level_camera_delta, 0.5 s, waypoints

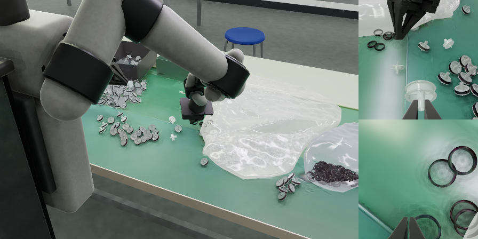R 42 669 1003, -16 90 41, 98 9 20, 1. L -185 560 1072, 84 33 -43, -45 1 -89, 4. Camera 692, 0 55 83, 100 0 0

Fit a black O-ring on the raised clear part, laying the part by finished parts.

R506496497499501499499 L500500500500500500496
